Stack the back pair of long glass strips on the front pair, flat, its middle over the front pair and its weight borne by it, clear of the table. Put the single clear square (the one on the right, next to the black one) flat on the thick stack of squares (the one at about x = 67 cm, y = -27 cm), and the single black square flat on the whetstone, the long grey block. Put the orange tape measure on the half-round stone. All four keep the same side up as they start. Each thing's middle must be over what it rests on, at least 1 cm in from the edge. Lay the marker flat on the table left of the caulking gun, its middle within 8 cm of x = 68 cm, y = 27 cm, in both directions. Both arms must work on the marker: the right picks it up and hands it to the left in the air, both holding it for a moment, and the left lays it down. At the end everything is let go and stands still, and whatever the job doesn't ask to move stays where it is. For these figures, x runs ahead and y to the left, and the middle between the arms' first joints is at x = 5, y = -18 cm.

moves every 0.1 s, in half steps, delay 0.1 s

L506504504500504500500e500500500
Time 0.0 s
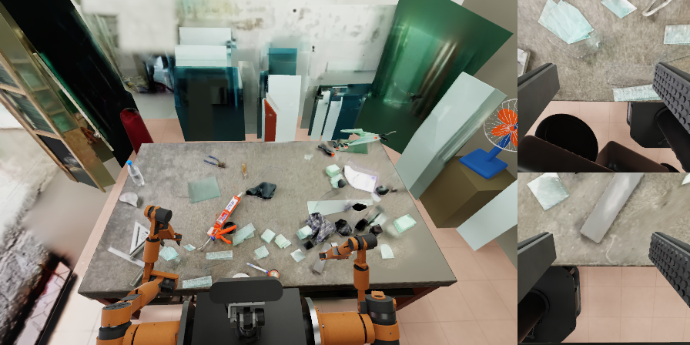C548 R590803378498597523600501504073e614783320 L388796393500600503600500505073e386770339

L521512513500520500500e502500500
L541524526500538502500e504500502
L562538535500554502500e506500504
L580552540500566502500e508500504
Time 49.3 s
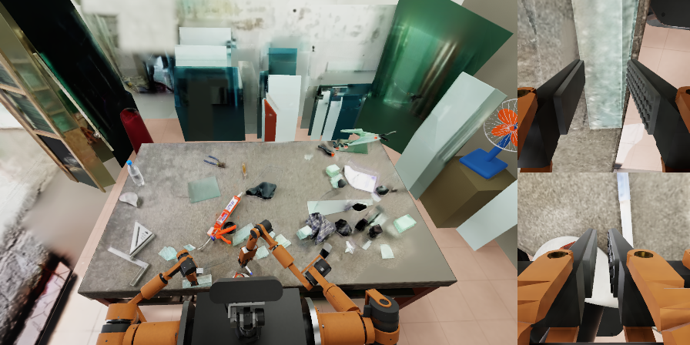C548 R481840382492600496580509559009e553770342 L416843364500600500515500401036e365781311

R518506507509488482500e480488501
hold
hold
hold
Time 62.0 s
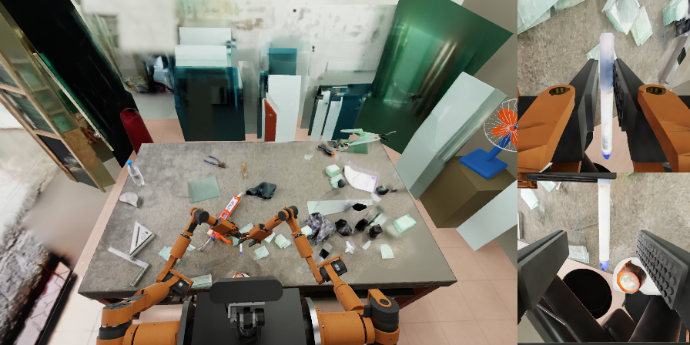C548 R480803398443582497582557504056e569771347 L476811412561579503579439505012e401771341

R508486502
R502496502
hold
hold
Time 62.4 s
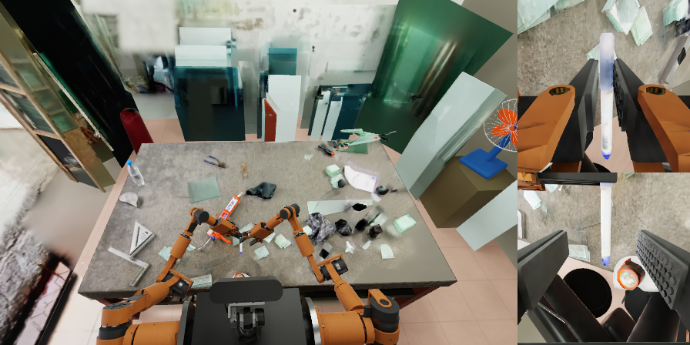C548 R481801398443582497582557504056e570770348 L475812413560580503579440505012e399769342

L479512511498496504500e492498504
L424542536493484516500e471486513
L349574563487470531500e445472525
L278586578484458541500e424456534
L224580579482448547500e410444536
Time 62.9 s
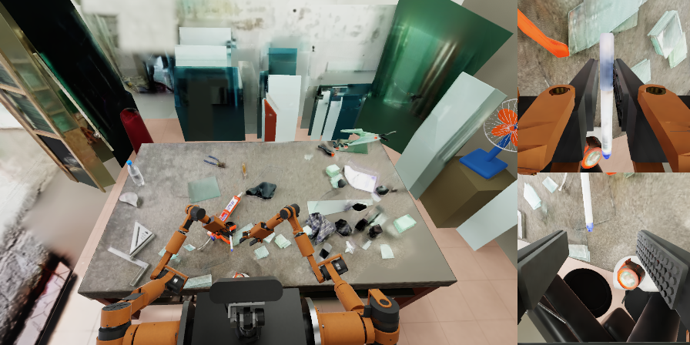C548 R481801398443582497582557504056e570770348 L446825424543590506587457526012e390764346

L189560565482442549500e408434534
L184534541486442545500e413434526
L215508519488448537500e421438518
L270494501491458530500e439446513
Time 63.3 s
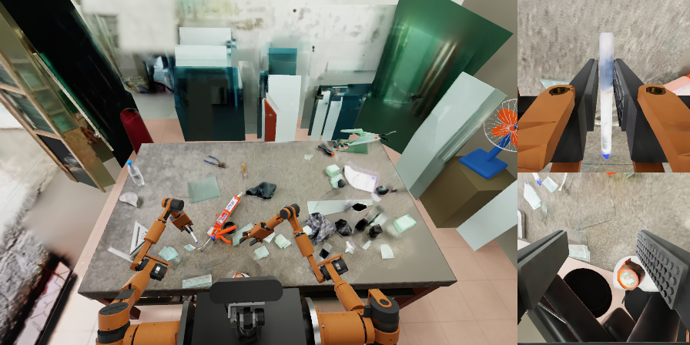C548 R481801398443582497582557504056e570770348 L375834433505600505573494568012e373752352

L360490493495474518500e462470504
L448494498500490506500e484490499
L492498502
hold
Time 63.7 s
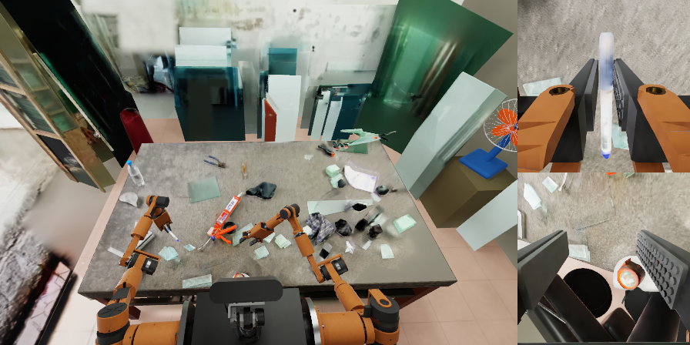C548 R481801398443582497582557504056e570770348 L363833433499600504568498573012e367747353

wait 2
L500512500
L500522500
L500526500
L500526500
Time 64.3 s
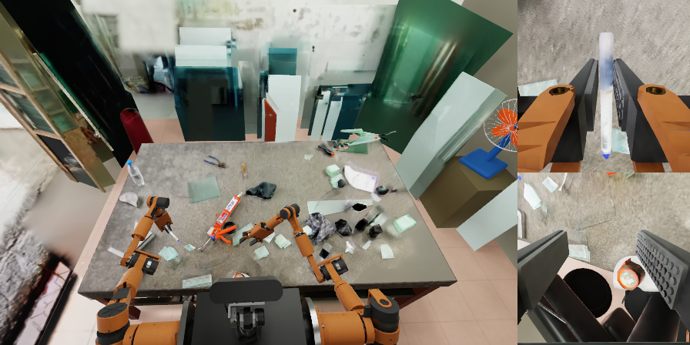C548 R481801398443582497582557504056e570770348 L363836433499600504567497574012e368747353

L502526498
L502526500
L500526500
L500524500
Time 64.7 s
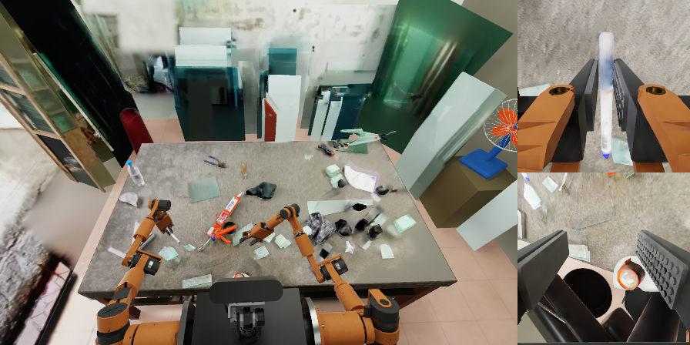C548 R481801398443582497582557504056e570770348 L363842433500600504567497574012e370748353

L500524500
L500526500
L500526500
L502524500
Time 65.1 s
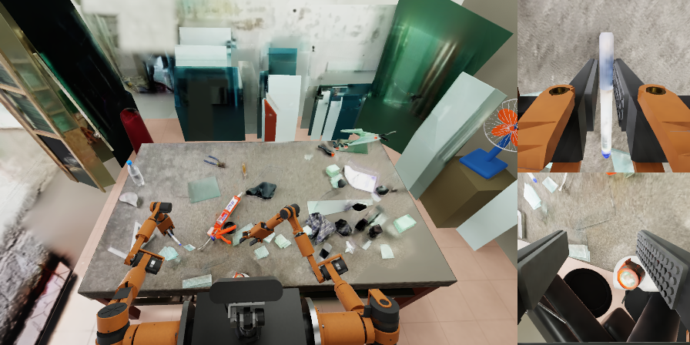C548 R481801398443582497582557504056e570770348 L363848433499600504567497574012e372747355

L502516502
L500510502
L500504500500500500511
L500500500500500500511
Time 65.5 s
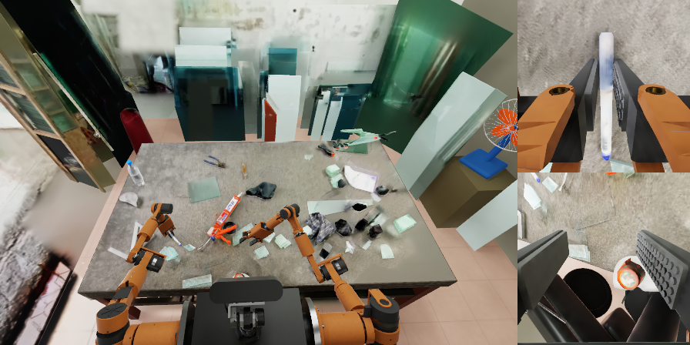C548 R481801398443582497582557504056e570770348 L363850433499600504567497574014e373746356

L500500500500500500509
hold
hold
hold
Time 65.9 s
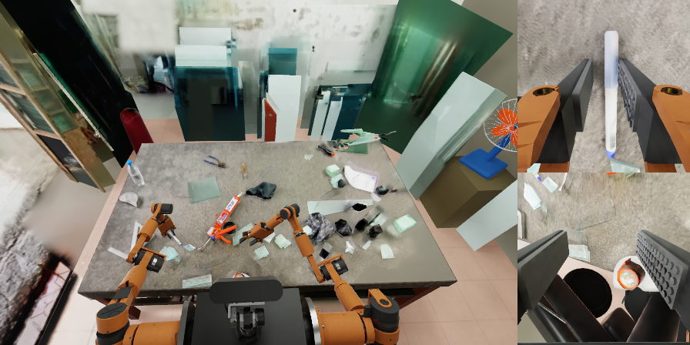C548 R481801398443582497582557504056e570770348 L363850433499600504567497574022e373746356

hold
L500490500500500500515
L500478500500500500515
L500476500500500500540
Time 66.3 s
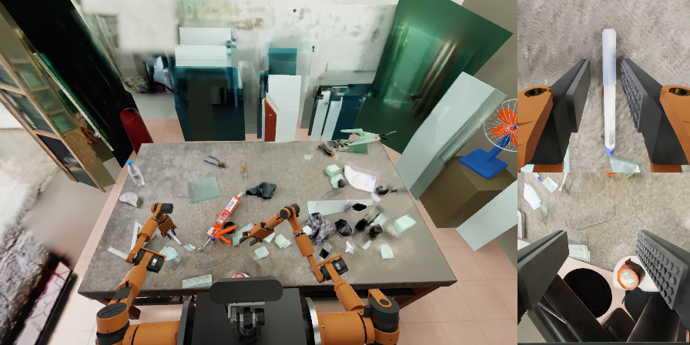C548 R481801398443582497582557504056e570770348 L364848433499600504568498574034e373747355

L498476500500500500539
L498476498500500500527
L500474498500500500509
L500476498
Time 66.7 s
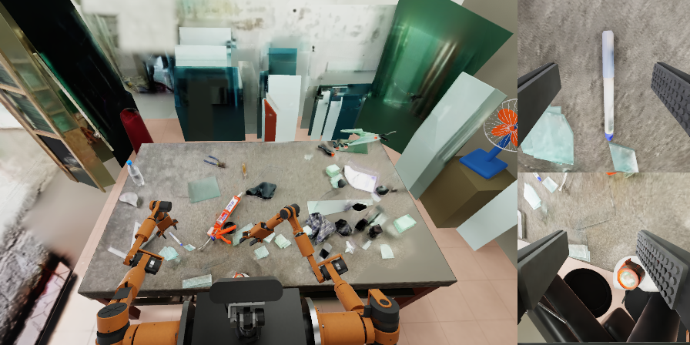C548 R481801398443582497582557504056e570770348 L364842433499600504568497573072e370748354

L500476500
L500474500
L498474500
L498486500
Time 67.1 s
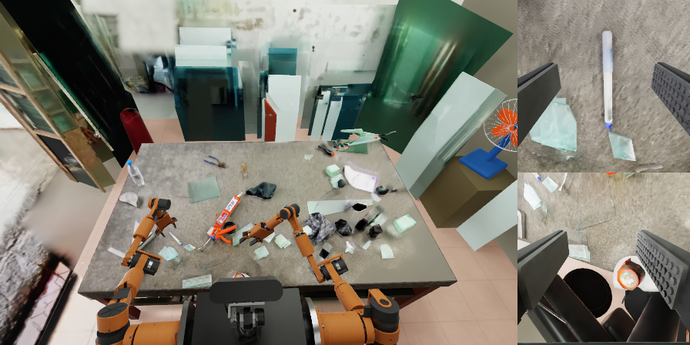C548 R481801398443582497582557504056e570770348 L363837433499600504568498573072e369748353

hold
hold
hold
hold
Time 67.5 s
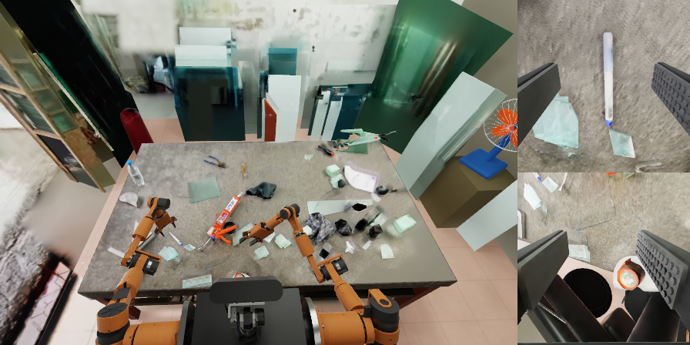C548 R481801398443582497582557504056e570770348 L363836433499600504568498573072e368748353

hold
hold
hold
hold
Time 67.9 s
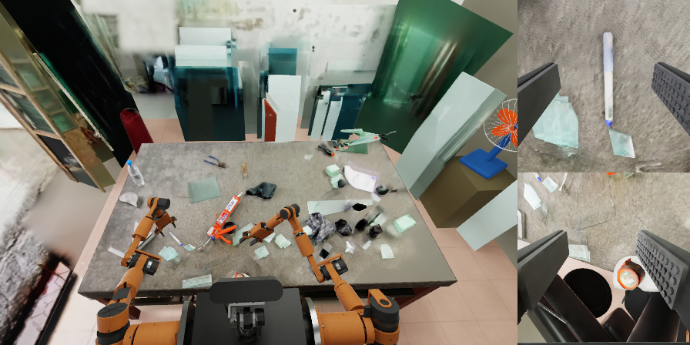C548 R481801398443582497582557504056e570770348 L363836433499600504568498573072e368748353

hold
hold
hold
hold
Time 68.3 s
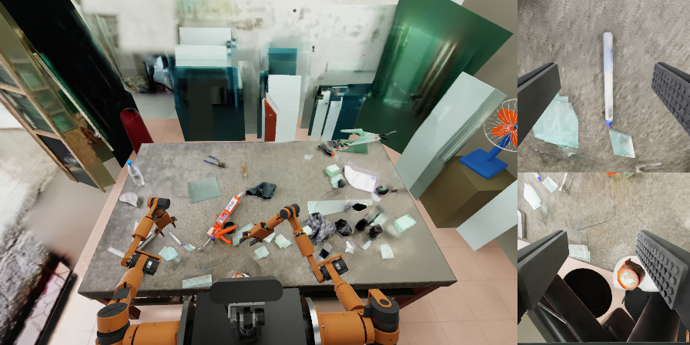C548 R481801398443582497582557504056e570770348 L363836433499600504568498573072e368748353

hold
hold
hold
hold
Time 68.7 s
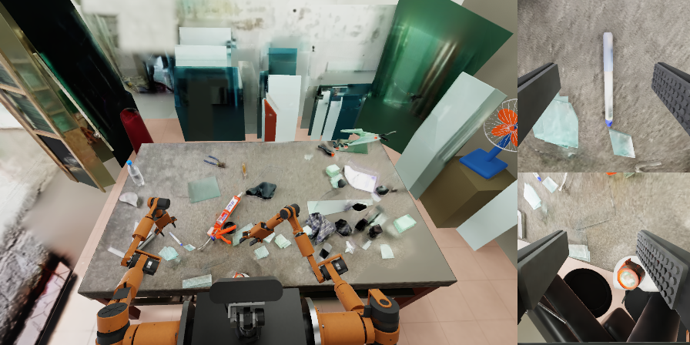C548 R481801398443582497582557504056e570770348 L363836433499600504568498573072e368748353

done
